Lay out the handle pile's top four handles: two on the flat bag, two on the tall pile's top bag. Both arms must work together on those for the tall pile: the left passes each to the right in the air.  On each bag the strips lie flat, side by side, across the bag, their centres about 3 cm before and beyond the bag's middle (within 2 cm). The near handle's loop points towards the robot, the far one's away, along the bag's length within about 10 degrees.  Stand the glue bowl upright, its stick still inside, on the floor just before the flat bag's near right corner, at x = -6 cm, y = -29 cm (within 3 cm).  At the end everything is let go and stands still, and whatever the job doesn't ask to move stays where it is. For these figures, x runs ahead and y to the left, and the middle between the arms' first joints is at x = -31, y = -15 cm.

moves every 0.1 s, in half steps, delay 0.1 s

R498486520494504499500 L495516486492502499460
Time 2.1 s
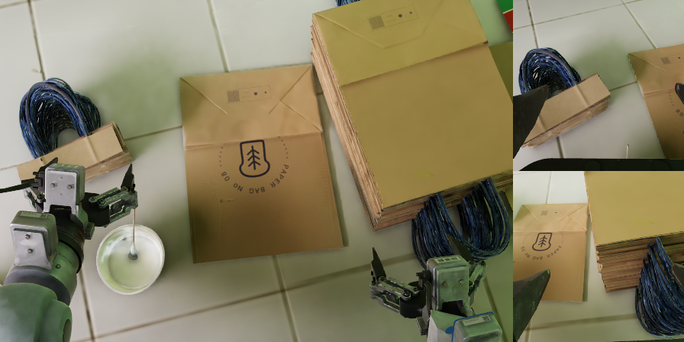C574 R553741293486560579599501517102e583662153 L447741322509560579599498490101e432685172

R496470540488508501500 L491532471484506499460
R491436578484516503500 L480554450474508498460e438482503
R489422597478522502500e561594632 L476574432466510497465e423478507
R483418619478524504500e689576750 L473584423460514498477
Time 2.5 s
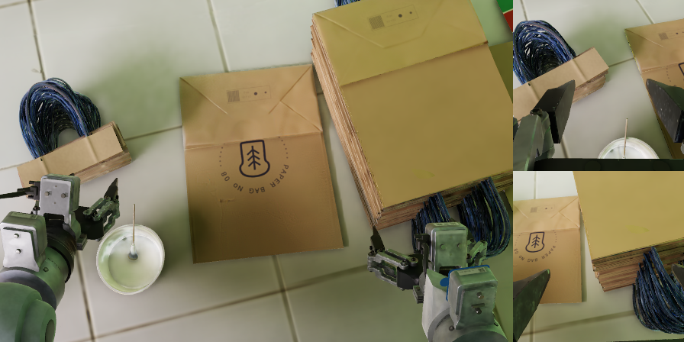C574 R553739299492569572599502510102e579669158 L446747317513568572599495487061e427683173

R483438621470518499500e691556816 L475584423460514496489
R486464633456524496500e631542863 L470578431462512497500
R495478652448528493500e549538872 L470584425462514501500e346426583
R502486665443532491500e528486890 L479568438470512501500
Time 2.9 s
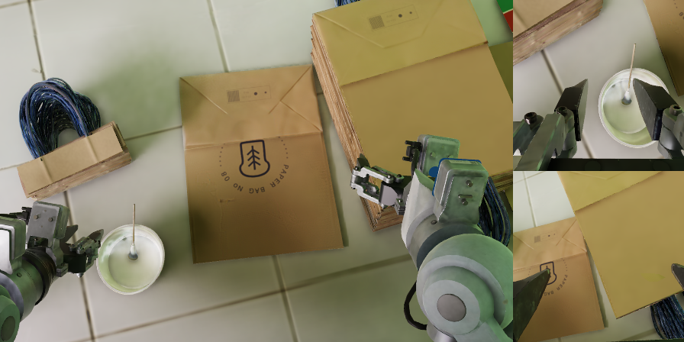C574 R548728320497579562599511492102e602681201 L441765299522586546597485480039e401674181

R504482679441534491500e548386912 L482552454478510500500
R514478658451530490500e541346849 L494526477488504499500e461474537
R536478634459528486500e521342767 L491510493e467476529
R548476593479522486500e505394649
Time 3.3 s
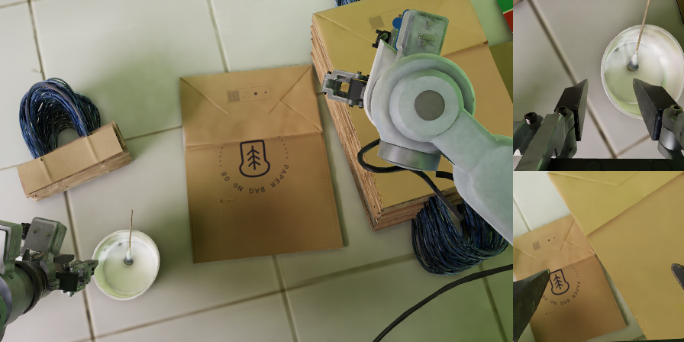C574 R542729342502594535597507476102e607674252 L438774292524591533596483477039e388667191

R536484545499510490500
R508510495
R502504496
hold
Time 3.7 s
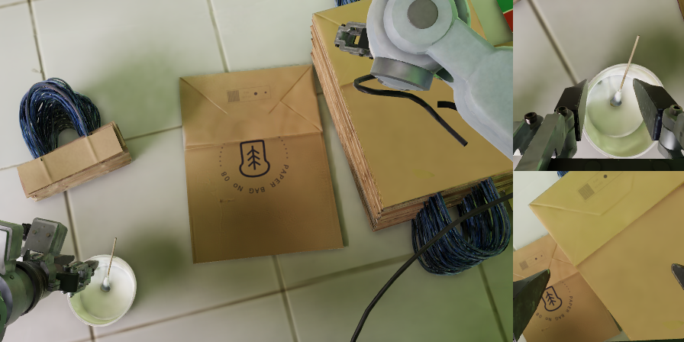C574 R547726350509595530595501469102e607662268 L438774291524591532596483477039e386665192

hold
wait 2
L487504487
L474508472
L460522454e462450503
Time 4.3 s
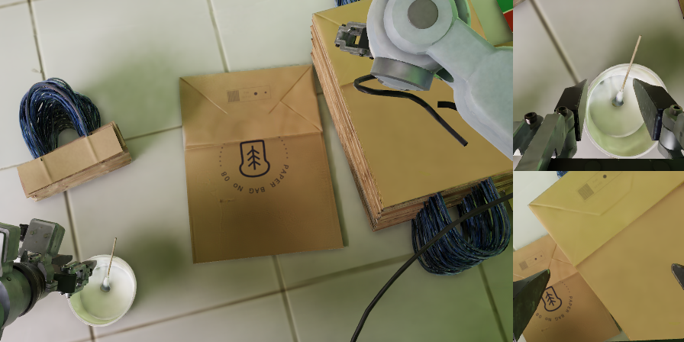C574 R547726350509595530595500469102e608662268 L437774290524591533596483477039e385664192

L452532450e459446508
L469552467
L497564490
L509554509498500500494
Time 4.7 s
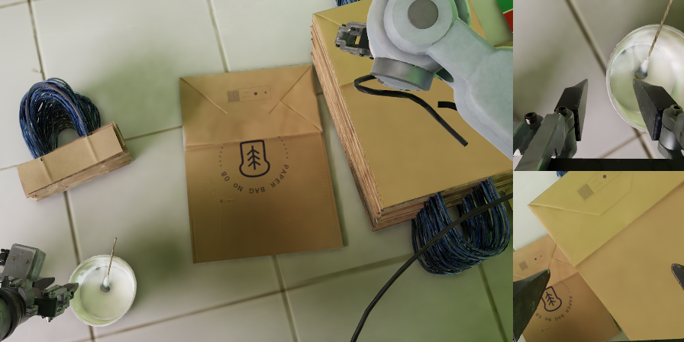C574 R547726350509595530595500469102e608662268 L430781284524591533596483477039e380658193

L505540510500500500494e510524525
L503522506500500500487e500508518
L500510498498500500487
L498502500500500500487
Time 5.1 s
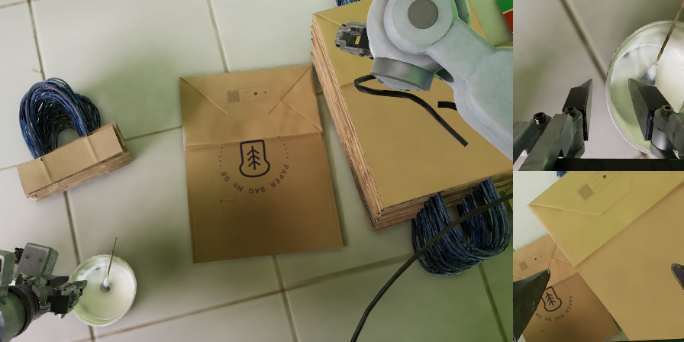C574 R547726350509595530595500469102e608662268 L432788286525591533596483477031e383663196

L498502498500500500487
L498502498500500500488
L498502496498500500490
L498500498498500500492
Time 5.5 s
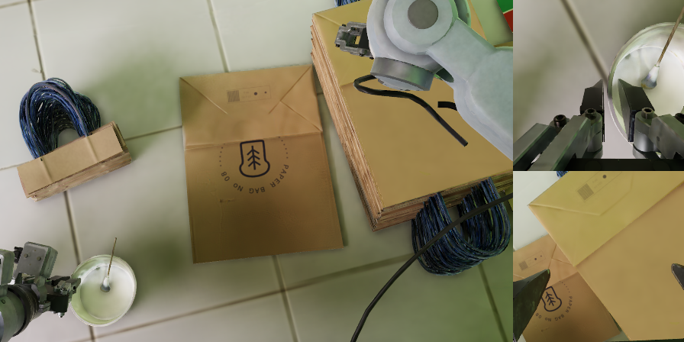C574 R547726350509595530595500469102e608662268 L432788286525591533596483477011e383663197

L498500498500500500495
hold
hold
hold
